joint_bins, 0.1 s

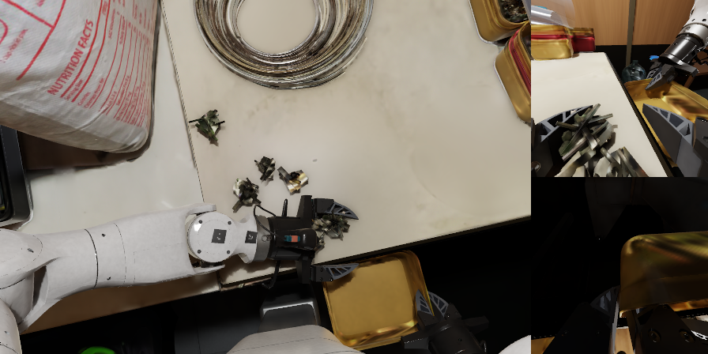R joints 17 52 -107 -101 -151 24 16, 24 -249 -33, 65 12 -75, -5 99 11, 3. L joints 48 -64 25 -82 -33 -21 -11, 140 -137 10, -19 -91 -38, -98 20 0, 88. Camera 165 -43 852, 14 4 -99, -17 -98 -7

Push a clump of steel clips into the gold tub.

128 128 128 128 128 128 128 0 126 123 129 132 127 127 121 252
